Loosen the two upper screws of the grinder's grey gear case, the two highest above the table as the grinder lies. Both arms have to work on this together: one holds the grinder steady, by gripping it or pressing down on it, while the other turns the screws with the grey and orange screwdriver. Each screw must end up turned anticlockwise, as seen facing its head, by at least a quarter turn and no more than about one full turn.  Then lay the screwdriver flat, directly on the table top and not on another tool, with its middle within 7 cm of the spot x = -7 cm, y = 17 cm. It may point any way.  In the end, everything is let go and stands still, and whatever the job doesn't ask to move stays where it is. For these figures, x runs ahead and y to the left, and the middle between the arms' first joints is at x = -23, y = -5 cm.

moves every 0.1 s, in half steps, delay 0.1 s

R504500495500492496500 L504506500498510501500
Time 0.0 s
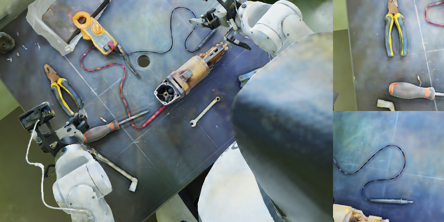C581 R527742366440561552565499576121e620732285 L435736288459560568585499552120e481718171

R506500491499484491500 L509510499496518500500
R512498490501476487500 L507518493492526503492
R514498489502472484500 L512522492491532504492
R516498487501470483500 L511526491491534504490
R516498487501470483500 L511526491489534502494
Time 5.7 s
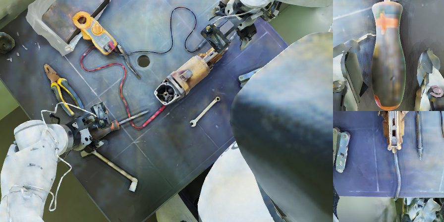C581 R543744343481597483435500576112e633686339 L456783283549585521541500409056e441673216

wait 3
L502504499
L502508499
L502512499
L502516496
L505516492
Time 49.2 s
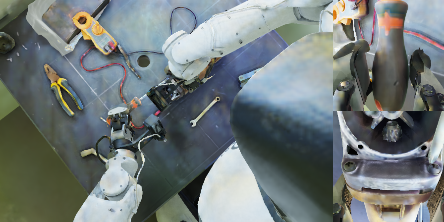C581 R515780321500600500434500576082e583684343 L473770297497552586534581452039e448691184

L506492506491500489490
L506492506489500490490
L506492506489500490490
L506492506491500489490
L506492506490500488490
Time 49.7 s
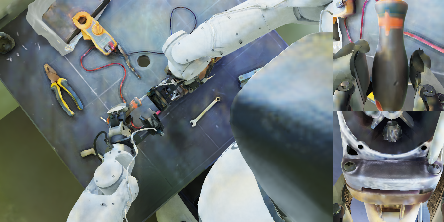C581 R515780321500600500434500576082e583684343 L473770297501561579542572444039e446689185

L504492507490500488490
L504492507491500489490
L504492507491500489490
L504494507489500490490
L503492508494500494490
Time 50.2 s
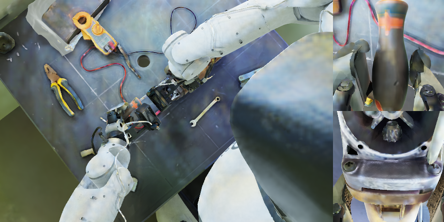C581 R515780321500600500434500576082e583684343 L473771297506569572549560437039e445688186

L503494508
L504494507
L504494507
L504494507
L504494507
L504494507
L504494507
L504494507501500497490
L504494507497500495490
L503494508492500491490
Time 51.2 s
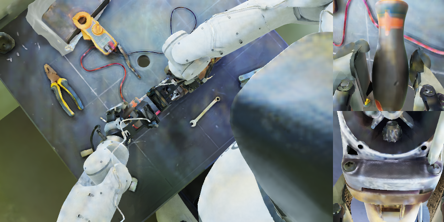C581 R515780321500600500434500576082e583684343 L473771297508572569551557436039e445688187

L503494508491500489490
L503494508491500489490
L504494507488500489490
L504494507488498489490
L504494507489498490490
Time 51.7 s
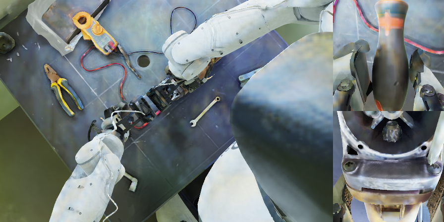C581 R515780321500600500434500576082e583684343 L474771296514578561556544430039e444687189

L504494507490500488490
L503494508490500488490
L503494508490500488490
L504494507488498489490
L504494507489498490490
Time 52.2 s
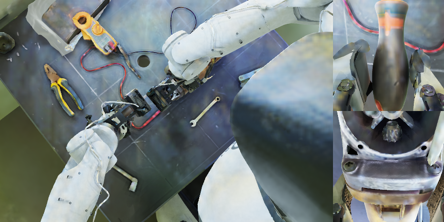C581 R515780321500600500434500576082e583684343 L474771296522583552561530427039e444686193

L503494508489500490490
L503494508490500488490
L503494508490498488490
L504494507488498489490
L503494508488498489490
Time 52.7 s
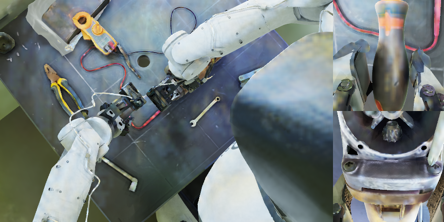C581 R515780321500600500434500576082e583684343 L474771296529586542564515425039e443686197

L503494508490498488490
L503494508490498488490
L503494508488498489490
L503494508488498489490
L503494508491498489490
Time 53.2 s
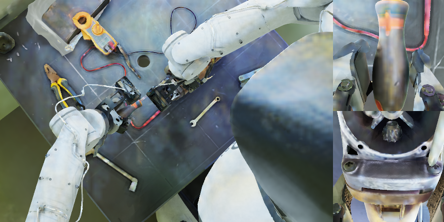C581 R515780321500600500434500576082e583684343 L474771295537587531566499425039e443687202

L503494508491498489490
L503494508488498489490
L503494508488498489490
L503496508490498488490
L503496508490498488490
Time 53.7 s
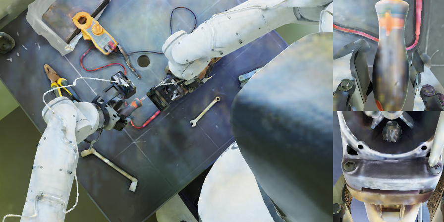C581 R515780321500600500434500576082e583684343 L475771295545587522566484427039e444686208

L503496508488498489490
L503496508488498489490
L503496508488498489490
L502496506488498489490e504488536
L502496506495498492490e501488523
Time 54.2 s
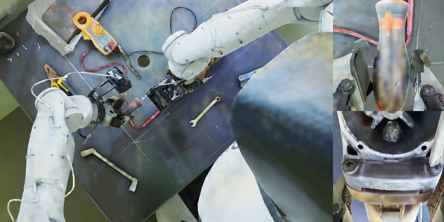C581 R515780321500600500434500576082e583684343 L475771295553584512565469430039e445686215

L501496509
L503496508
L503496508
L503496505
L503496505
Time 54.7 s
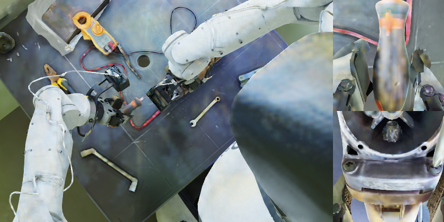C581 R515780321500600500434500576082e583684343 L475771295555583511564466431039e445685217

L503496505
L503496505
L498498501
L493498497
L492500495
L489502490
L486504485
L485504484
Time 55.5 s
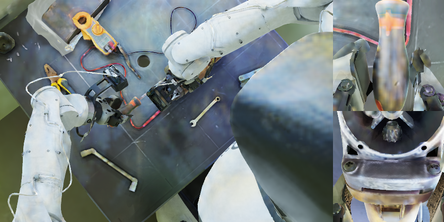C581 R515780321500600500434500576082e583684343 L474770295556582512564467431039e445685217

L491504489
L496504493e498492501
L498504494
L496504493
L496504493
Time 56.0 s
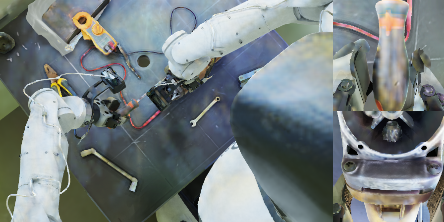C581 R515780321500600500434500576082e583684343 L473770294556582512564466431039e444684216

L496504493
L497504495
L498504497
L500502496
L501502497
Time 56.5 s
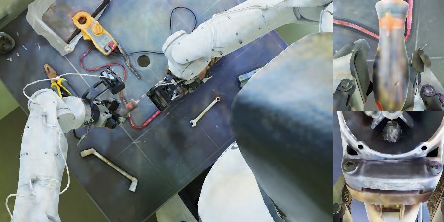C581 R515780321500600500434500576082e583684343 L472771294556582512564466431039e444683215

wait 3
L480490484502500503490
L462482470506500506490
R500502500500500500529 L457476452509500506490
R500502500500500500529 L467474445512500507490
R502500499500500500525 L481480453509500506490
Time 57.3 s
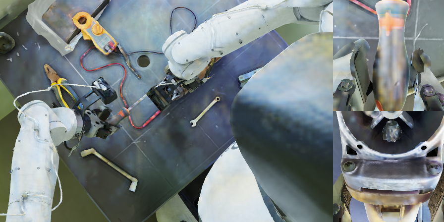C581 R515780321500600500435500576093e583684343 L465768286552584515565472430039e442681206

R498498497498500501507 L504492447507500503490
L520498439509502503490
L524504430508500505490
L528502429508500505490
L528502429508500505490
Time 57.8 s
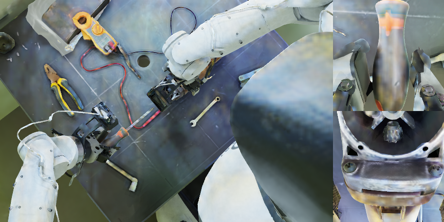C581 R515780321500600500434500575109e583684343 L466767271547586521566481428039e441676188

Re494490502 L528502429507500503490e510470431
R500488500e498484504 L528502429507500503490e514466434
R500478504 L526502426508502505490
R500472500 L525502429508500505490
R498462501 L529508427508500505490
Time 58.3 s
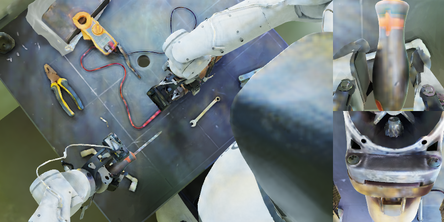C581 R516778321500600499434501575109e583682344 L471767254543586528567491426039e445669171

R498452501 L528512425508500505490
R497454502 L524514434505500504490
R502450506 L521524436
R508442509 L519532438503500501490
R505454508e508456509 L515528450
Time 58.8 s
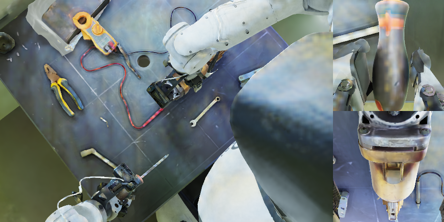C581 R516767321501600499435501576109e585676346 L476771239539586533566499425039e450663160

R515456516e517452511 L512530456
R529448526 L507538460503500501490
R527452528 L504538459
R524460522 L505528471
R525466520 L502520484
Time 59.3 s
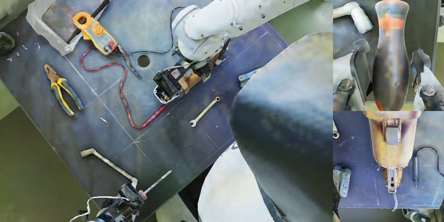C581 R521756326500600499434501576109e592667348 L478779229538586534566500425039e451662158

R522470519e524460504 L504516488
R517476515e516458502 L505512490
R514480515 L505510492
R512484511 L503508493
R512488507 L503508493
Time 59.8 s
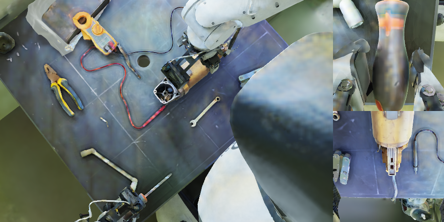C581 R526749330500600499434500576109e597661349 L478782227538586534566500425039e451663158

R509492506e503476498 L502506496
R504496502e496474498 L503510498
L503514498
L502516496
L502510496
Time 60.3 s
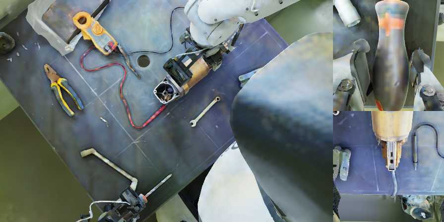C581 R527748331500600500435500576109e598657349 L478784227538586534566500425039e450664159

L503506498
Re494488499 L503502498
Re496488498
hold
hold
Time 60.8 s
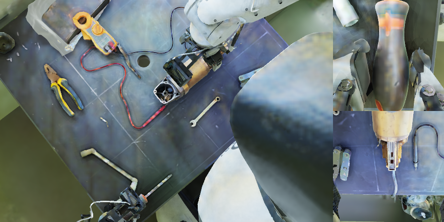C581 R527748331500600500435500576109e598656349 L478785226538586534566500425039e450665160

hold
L500500500501500502522
L500500500501500502522
L502500499500500500519
L500500500500500500505
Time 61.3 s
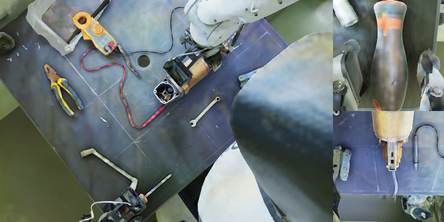C581 R527748331500600500435500576109e598656349 L478785226538586534566501425057e450665159

hold
hold
hold
L500468500
L500434500
L495414508
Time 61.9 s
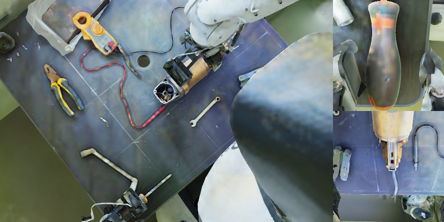C581 R527748331500600500435500576109e597656349 L479781225539586533566499425060e452662157

L493412512
L493412512
L493414512
L492446510
L494480509
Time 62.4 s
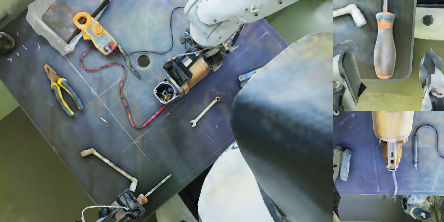C581 R527748331500600500435500576109e597656349 L479762225539586533566499425060e459650149

L495496508
L497496507
L496496505
L494496506
L496498505
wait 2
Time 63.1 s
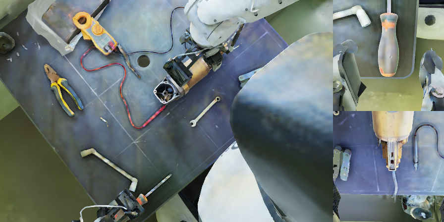C581 R527748331500600500435500576109e597656349 L478760226538586534566500425060e460649149

hold
hold
hold
hold
hold
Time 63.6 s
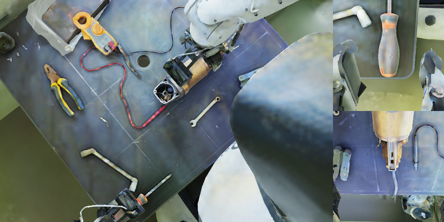C581 R527748331500600500435500576109e597656349 L478760226538586534566500425060e459649149

hold
hold
hold
hold
hold
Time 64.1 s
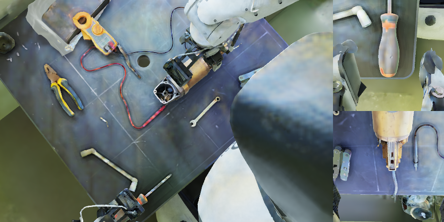C581 R527748331500600499435500576109e597656349 L478760226538586534566500425060e459649149

done
